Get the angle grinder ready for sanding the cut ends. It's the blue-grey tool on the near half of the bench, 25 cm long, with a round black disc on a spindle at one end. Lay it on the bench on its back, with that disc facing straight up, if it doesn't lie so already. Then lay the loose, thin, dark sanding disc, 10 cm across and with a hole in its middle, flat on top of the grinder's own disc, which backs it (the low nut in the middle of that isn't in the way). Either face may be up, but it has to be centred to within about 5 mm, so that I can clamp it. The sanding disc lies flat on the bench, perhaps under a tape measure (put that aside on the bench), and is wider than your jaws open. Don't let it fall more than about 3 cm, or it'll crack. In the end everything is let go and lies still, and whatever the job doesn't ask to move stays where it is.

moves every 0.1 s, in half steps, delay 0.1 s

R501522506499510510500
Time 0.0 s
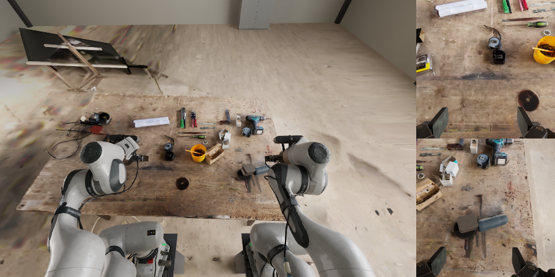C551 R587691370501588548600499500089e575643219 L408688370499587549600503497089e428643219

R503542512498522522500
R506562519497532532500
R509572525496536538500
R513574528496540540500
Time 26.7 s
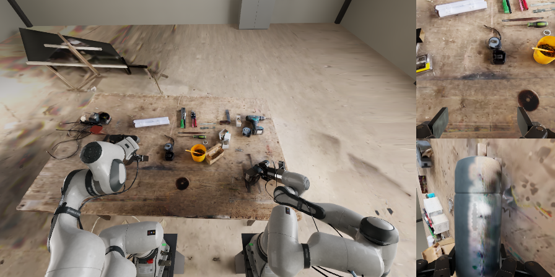C551 R585778403445560559522578441056e655690273 L408688370499587549600503497089e428643219

R500494502
R500494502
R500494502
R498494502
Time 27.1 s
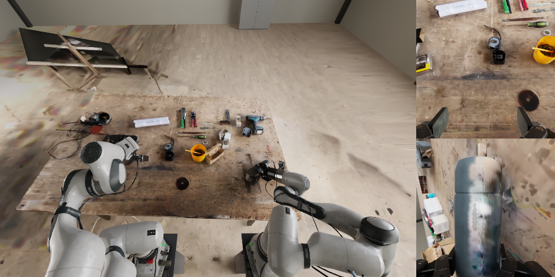C551 R585778403445560559522578441056e655690273 L408688370499587549600503497089e428643219

R498494502
R496494502
R494494501
R494494503
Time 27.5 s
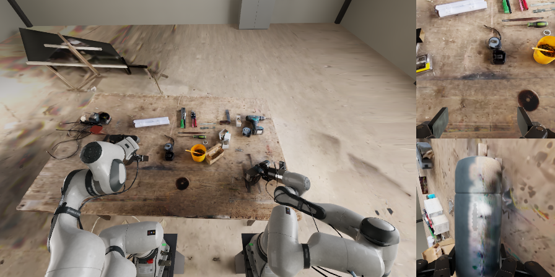C551 R586778403446560559522578441056e655690272 L408688370499587549600503497089e428643219

R494494503
R494496503
R494496503
R494496503
R491484505489498493490
R491472507478496482490
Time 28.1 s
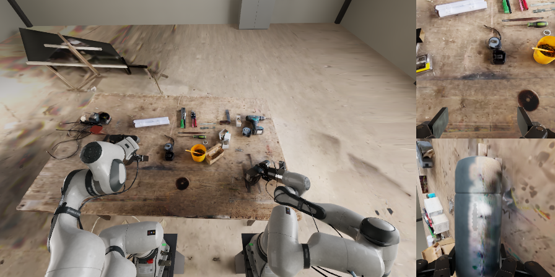C551 R586777403445560559523578442056e655688273 L408688370499587549600503497089e428643219

R489468511469496472490
R488464515461496468490
R484466516458498463490
R486472519458500463490
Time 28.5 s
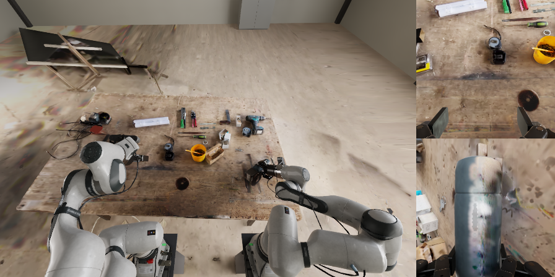C551 R585776403450573547535567435056e653678279 L408688370499587549600503497089e428643219

R490476521458502461490
R495480524460504461490
R503480528460504461490
R508478533462506460490
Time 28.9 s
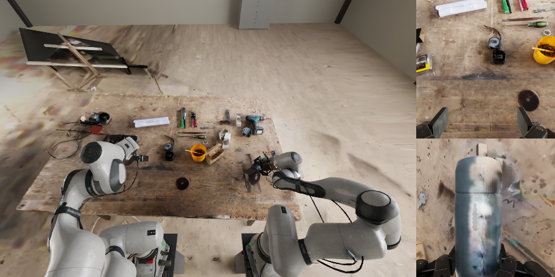C551 R582775403461587530548547426056e648662290 L408688370499587549600503497089e428643219

R512480536464508460490
R514482540466508460490
R514484538468510460490
R516484538468510460490
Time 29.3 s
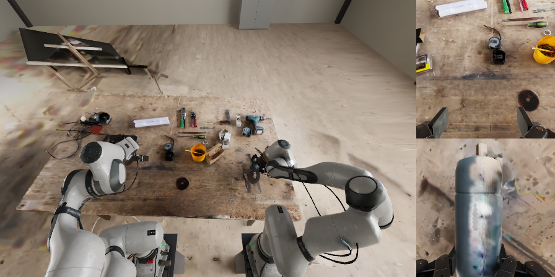C551 R581775402478597509558520421056e639653303 L408688370499587549600503497089e428643219

R518484538468510460490
R522484539468510458490
R526486539470510457490
R528484539470510457490
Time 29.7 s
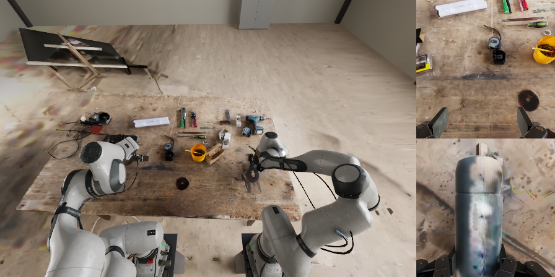C551 R580776402491599494561501421056e633650314 L408688370499587549600503497089e428643219

R528482539469510454490
R528478537469510454490
R526474537469510454490
R524472537469510454490
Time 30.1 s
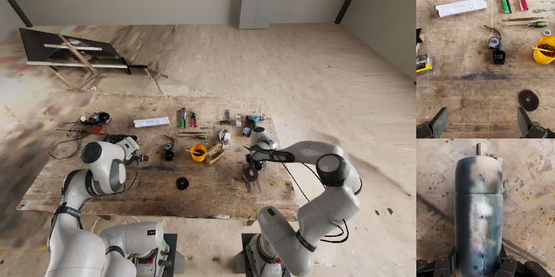C551 R581780402509597476560475424056e624652328 L408688370499587549600503497089e428643219

R522470535478510463490
R521468532487512474490
R523464529494512481490
R530460523496512483490
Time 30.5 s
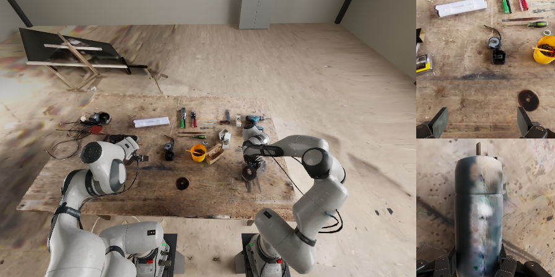C551 R580781404520592467558462428056e617655337 L408688370499587549600503497089e428643219

R534456520496512483490
R532456518498512484490
R524458517498510484490
R517466510500506486490
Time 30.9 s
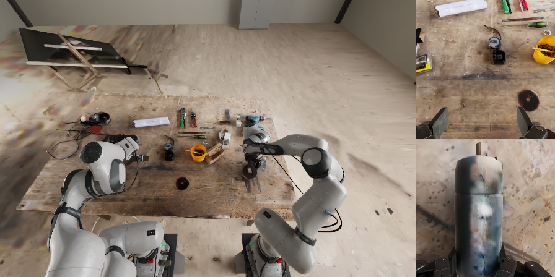C551 R582780405520591465555460426056e616656338 L408688370499587549600503497089e428643219

R512476501499502490490
R508486497499500492490
R509494493
R511502493
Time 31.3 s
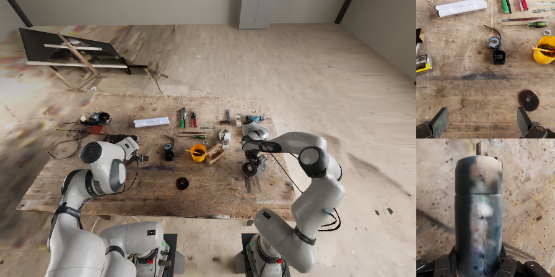C551 R582776407524590464551457426056e614654339 L408688370499587549600503497089e428643219

R509506495
R507506495
R502504496
hold
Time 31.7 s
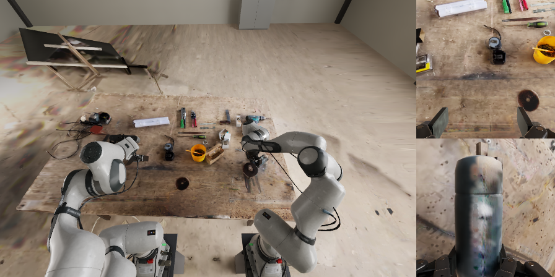C551 R584776406525590463550456426056e613654339 L408688370499587549600503497089e428643219

R496502500
hold
hold
hold
hold
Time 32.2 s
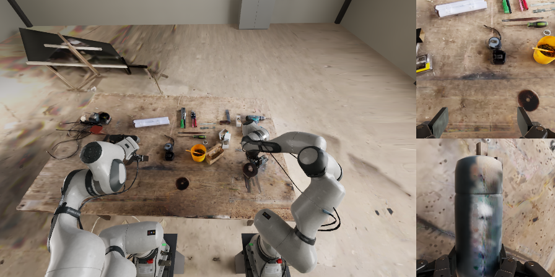C551 R584776406525589463550455426056e613654339 L408688370499587549600503497089e428643219

hold
hold
R500510502
R500518502
R500520502
